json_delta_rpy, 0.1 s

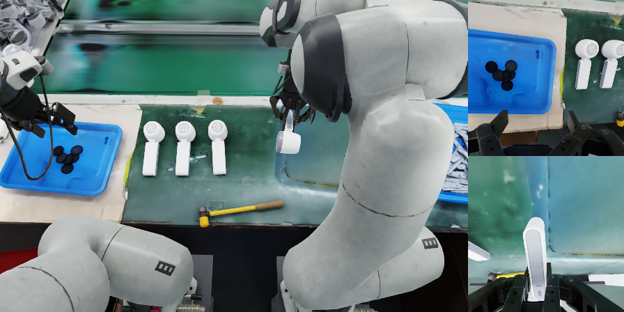R 415 -135 107, -57 12 -81, -14 -99 -4, 22. L 321 449 223, 3 -17 -98, 1 -99 17, 86. Camera -99 -5 907, 47 3 -88, 2 -100 -2

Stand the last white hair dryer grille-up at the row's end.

{"right": {"position": {"x": -3.0, "y": 3.5, "z": 5.2}, "rotation": {"roll": -0.9, "pitch": 4.3, "yaw": -5.5}, "grip": 0.00}, "left": {"position": {"x": 3.8, "y": -18.6, "z": 2.8}, "rotation": {"roll": -0.2, "pitch": -0.2, "yaw": 0.6}}}
